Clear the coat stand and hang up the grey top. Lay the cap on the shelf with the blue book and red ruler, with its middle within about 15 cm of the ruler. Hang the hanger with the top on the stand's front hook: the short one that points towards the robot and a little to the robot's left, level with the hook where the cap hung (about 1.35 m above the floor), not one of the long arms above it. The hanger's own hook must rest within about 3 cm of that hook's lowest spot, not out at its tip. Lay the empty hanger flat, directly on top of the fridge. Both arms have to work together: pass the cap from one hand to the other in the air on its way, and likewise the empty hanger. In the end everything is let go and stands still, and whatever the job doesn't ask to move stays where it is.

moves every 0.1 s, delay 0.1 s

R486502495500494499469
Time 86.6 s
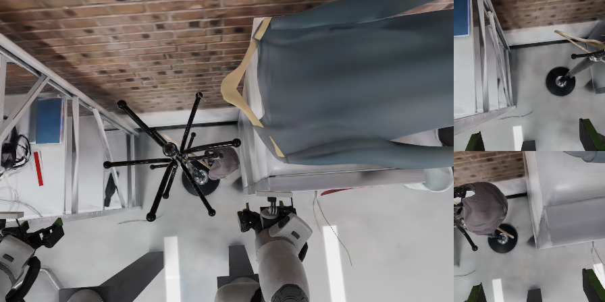C582 R526719247498588548600499505088e521675096 L375717235496588548600499509087e368675085

R472503490499487499469
R469503488499488500473
R472502488499488500483
R471504487499486499493
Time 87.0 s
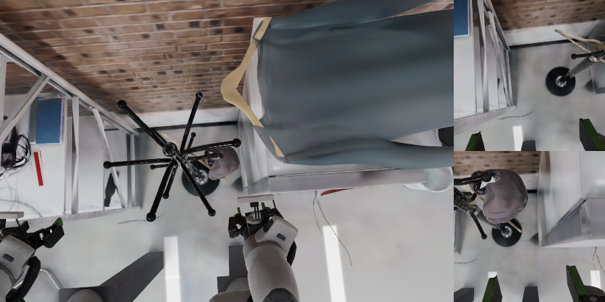C582 R516720243492588546598498520060e526678094 L375717235496588548600499509087e368675085

R472504488499488499500
R473503487499489499500
R472504485498486499500
R475503487498488500500
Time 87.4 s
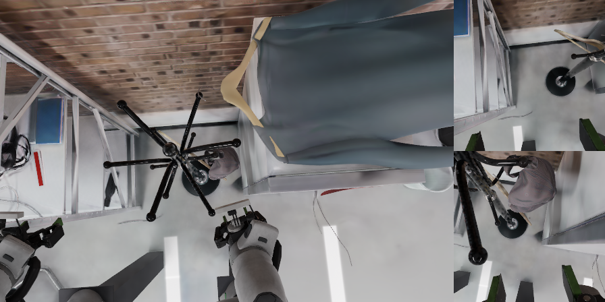C582 R504722238486589542592496539057e533682092 L375717235496588548600499509087e368675085

R475503487499488500500
R473505485499486499500
R476504486498489499500
R477504487498489499500
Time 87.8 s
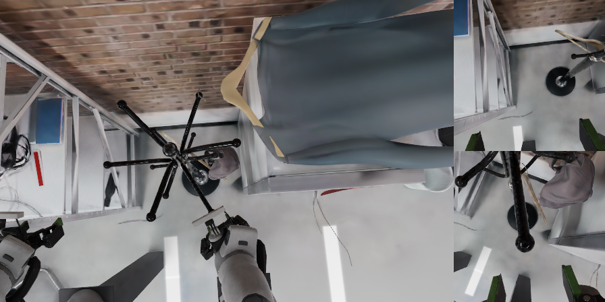C582 R493723232479591537583496556057e540683094 L375717235496588548600499509087e368675085

R475506486498485498500
R478505488498489499500
R479508490497489498500
R477513489497485497500
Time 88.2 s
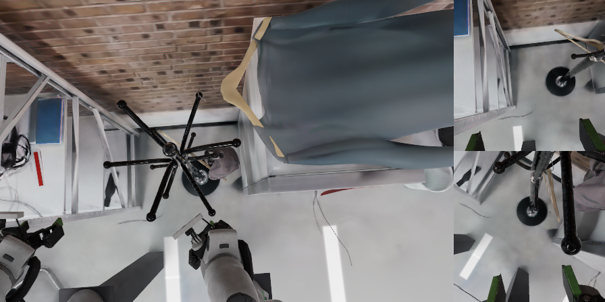C582 R484726227475592530571496570057e547683097 L375717235496588548600499509087e368675085

R479510492497489498500
R481512495498491498500
R481519496497487497500
R481519497497489498500
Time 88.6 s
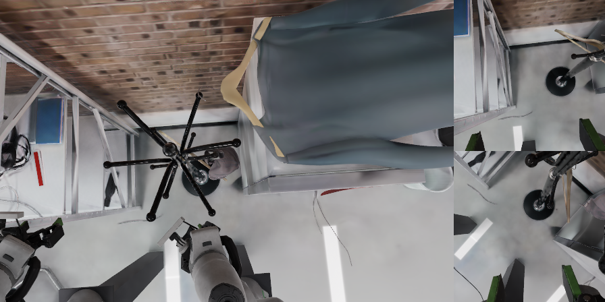C582 R476731223474594522557496582057e550678103 L375717235496588548600499509087e368675085

R481519501497491498500
R484523501497489496500
R481526501497489496500
R483528504497490497500
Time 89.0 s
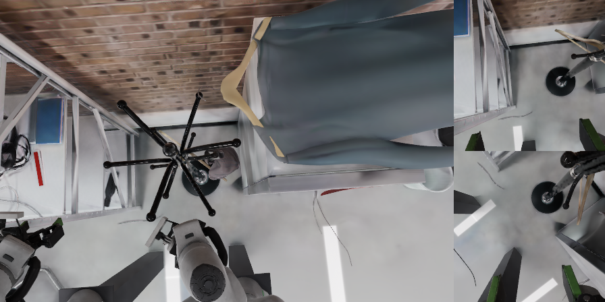C582 R468741222476596513542498591057e550669113 L375717235496588548600499509087e368675085

R488528504498490497500
R489532504497490496500
R491522504498494497500
R493521504499495497500
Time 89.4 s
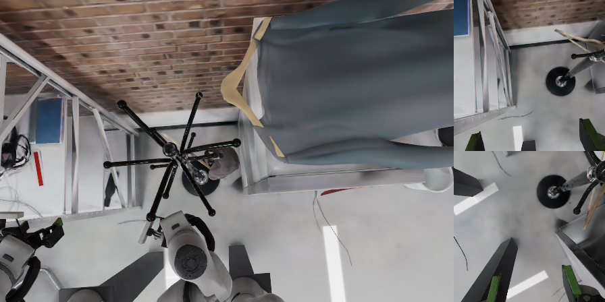C582 R463754223480598506529500596057e545660126 L375717235496588548600499509087e368675085

R495525503499492497500
R492537502498491495500
R494525505499495497500
R495521505500495497500
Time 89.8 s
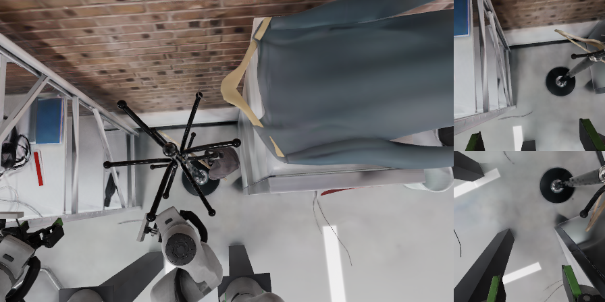C582 R460765224485599502519501598057e538654136 L375717235496588548600499509087e368675085

R496525502500493496500
R494538502499492495500
R494526504500495497500
R495521505500496497500
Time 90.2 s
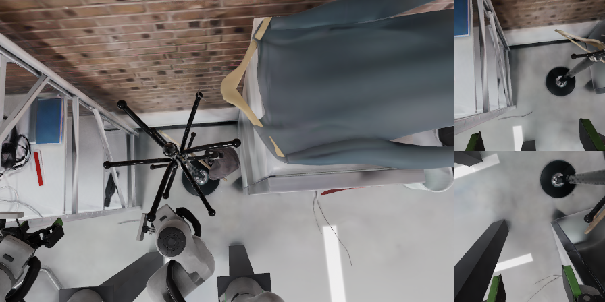C582 R459777225491600500510501600057e529650147 L375717235496588548600499509087e368675085

R495524504500494495500
R493538504500492493500
R493526505501495496500
R495521505501495497500
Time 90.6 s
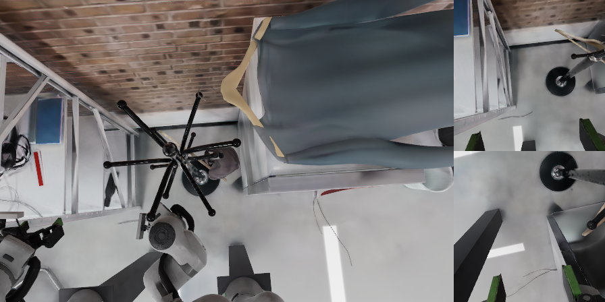C582 R457789226498600500501500600057e518648158 L375717235496588548600499509087e368675085

R497524505501493496500
R495537506501492494500
R494527506501495496500
R496521506502495496500
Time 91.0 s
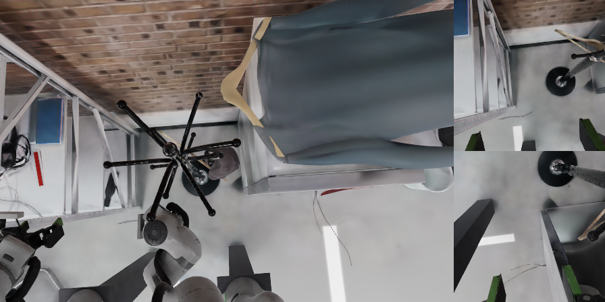C582 R455800228504600501491500600057e506650169 L375717235496588548600499509087e368675085

R499524507503493495500
R499537509503492494500
R497527508502495497500
R500521511503494496500
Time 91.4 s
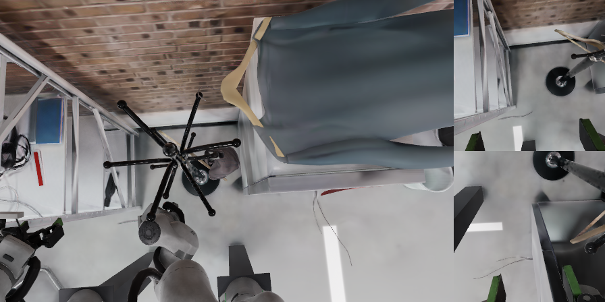C582 R454812230511599504481498598057e496654179 L375717235496588548600499509087e368675085

R504523513504491494500
R505534515504491492500
R504534519506490492500
R507528521509489491500
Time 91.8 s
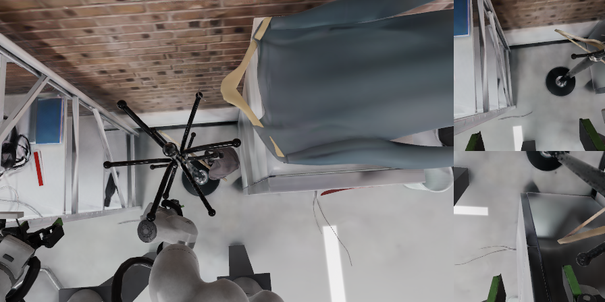C582 R456823235519598511468496595057e485661187 L375717235496588548600499509087e368675085

R505517514507493494500
R507516514507493493500
R510514519509489491500
R513516520511488489500
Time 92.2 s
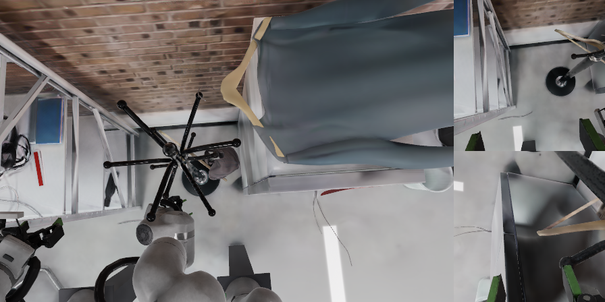C582 R460830242528593524455491589057e473669188 L375717235496588548600499509087e368675085

R511515518511488490500
R512507520511488490500
R514504519512488490500
R513502517511488490500
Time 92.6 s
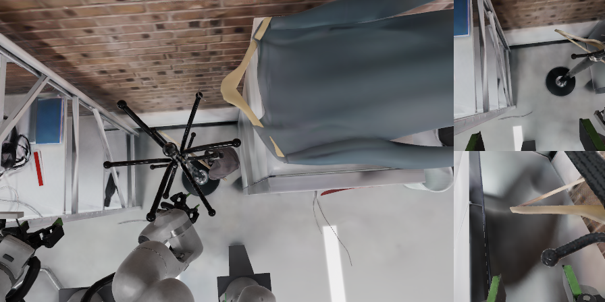C582 R465835249536583544438486577057e459678182 L375717235496588548600499509087e368675085

R513500517511488490500e478520481
R513496517511488490500
R515494517510488490500
R514492516510487490500
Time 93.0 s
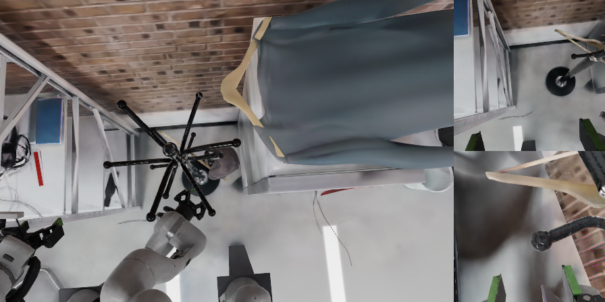C582 R471835256538568562423487562057e449687174 L375717235496588548600499509087e368675085

R514491516510487490500
R515489517509486491500
R517487517508486491500
R517486517507487492500e497506498
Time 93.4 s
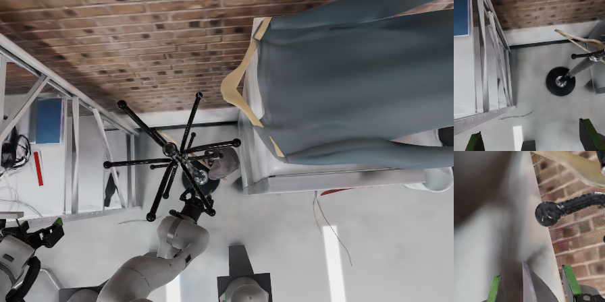C582 R478830263533553578410493543057e445693168 L375717235496588548600499509087e368675085

R514488515505488493500e498504501
R511491512503490495500
R509494510502493496500
R507495508502494497500
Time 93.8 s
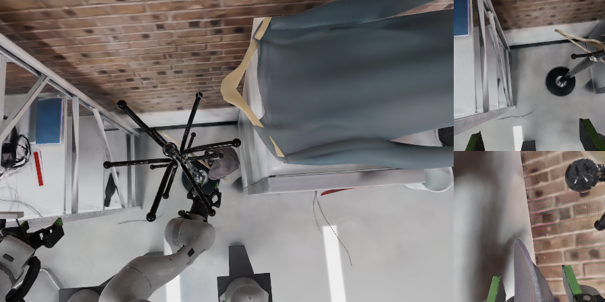C582 R483826269525545586404500528057e443695167 L375717235496588548600499509087e368675085

R505495506502495498500
R505495505502496498500
R504496505501496498500
R504497505501496498500
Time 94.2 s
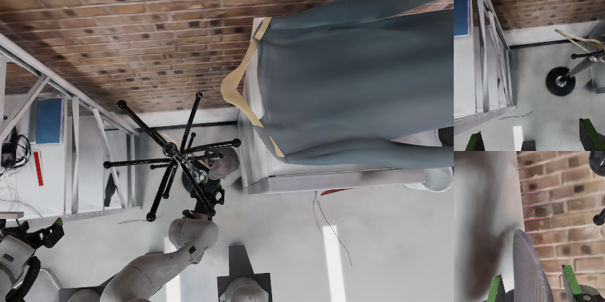C582 R486824271521542588402503522057e443696167 L375717235496588548600499509087e368675085

R505496505501496499500
R504497504501497499500
R502499502
hold
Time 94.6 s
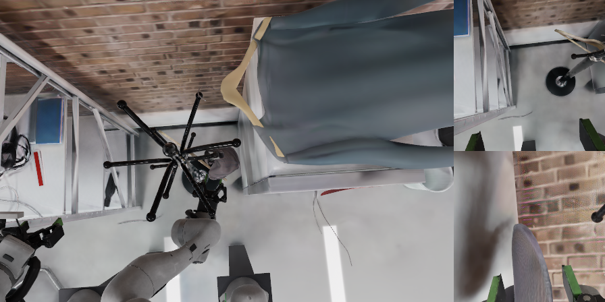C582 R487822273518541590402505517057e443697168 L375717235496588548600499509087e368675085

hold
hold
R505505514500501498500
R510511527500503497500
R512516535499503498500
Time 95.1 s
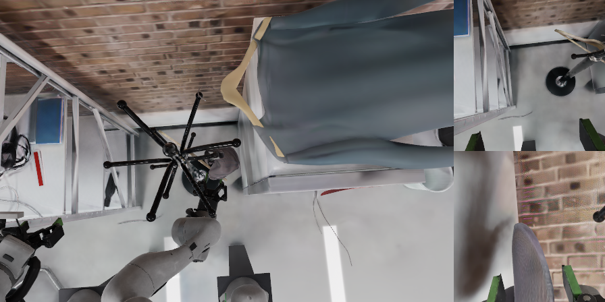C582 R488823276519540590402506518057e442699169 L375717235496588548600499509087e368675085

R509517534
R503509518500500500460
R500504504500500500460
R497500496500499500460e501497499
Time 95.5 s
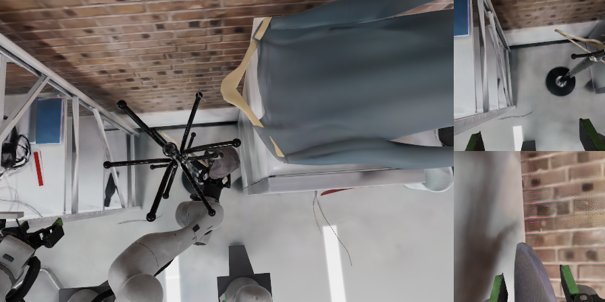C582 R492828287521540589402507520048e442706180 L375717235496588548600499509087e368675085

R499498498500500500460e501496500
R502498500500501500468
R501499501500500499473
R499500500500500500474
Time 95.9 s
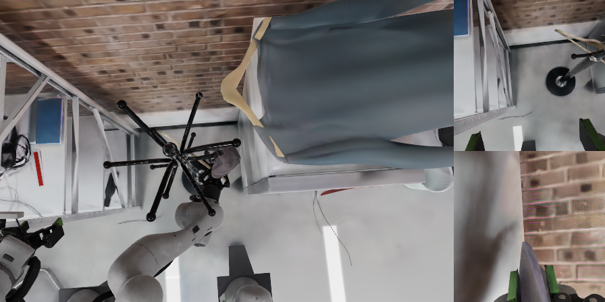C582 R492828286521540589402508520026e442705179 L375717235496588548600499509087e368675085

R499500500500500500474
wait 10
R494499499500500504490
R487499498499500508490
R486498499499499509490
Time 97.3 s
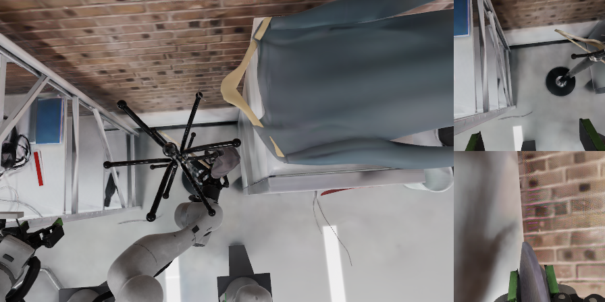C582 R490828286520541589402504520026e443704180 L375717235496588548600499509087e368675085

R491498501499499509490
R495498501500500509490
R495496501500500510490
R498492503500500510490e513482512
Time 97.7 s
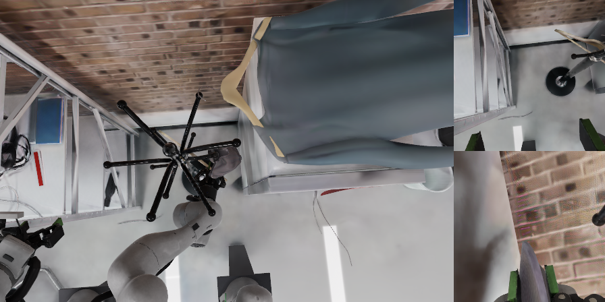C582 R485827286514544589402491520026e445698182 L375717235496588548600499509087e368675085

R502490506501500509490e514482513
R513490509502502507490
R519493509502502505490
R513497505501501503490
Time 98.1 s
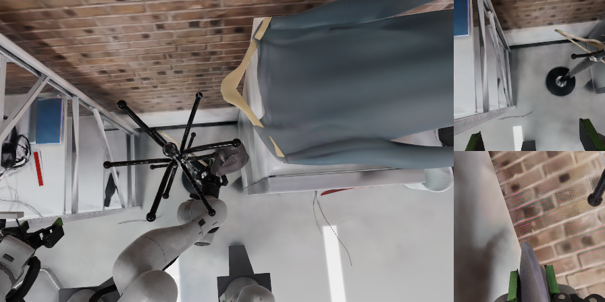C582 R488823289511544589405479522026e450692186 L375717235496588548600499509087e368675085

R509498496
R507499490
R508499490
R504500492
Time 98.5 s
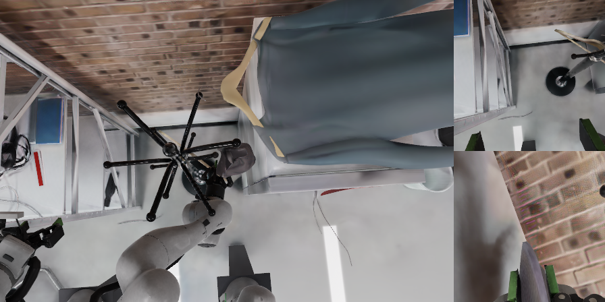C582 R493822287511543589405478523026e451692186 L375717235496588548600499509087e368675085

R501501493
R501501492500498500490
R501500493e502497500
R501501494e503496501
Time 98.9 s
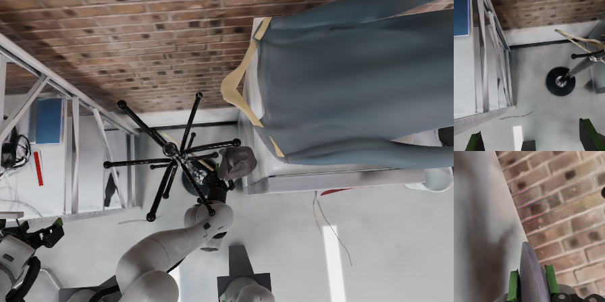C582 R494822283510543589405478522026e451691185 L375717235496588548600499509087e368675085

R501501494
R502501494
R501501497
hold
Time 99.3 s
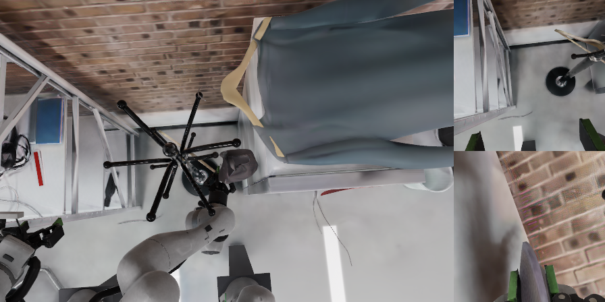C582 R495823281510544589405478521026e451690185 L375717235496588548600499509087e368675085

hold
hold
hold
R489499490500498498490 L504508500495501498469
R479499479500497497490 L509515499491501496469
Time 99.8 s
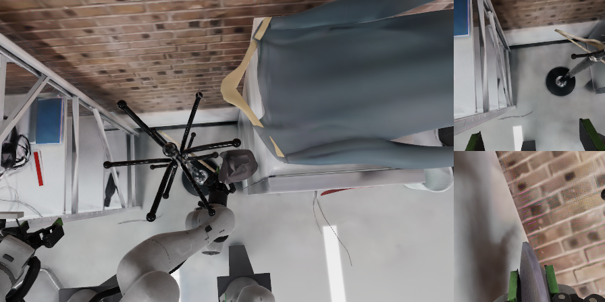C582 R494823280510543590405478521026e451690184 L375718235497588547600499509086e368674085

R472498471501497497490 L512518501489502495472
R483498481 L508510501493501497482
R486498485501499498490e501493490 L507510499493501497492
R483498482501498497490e504490491 L509513498491501496500
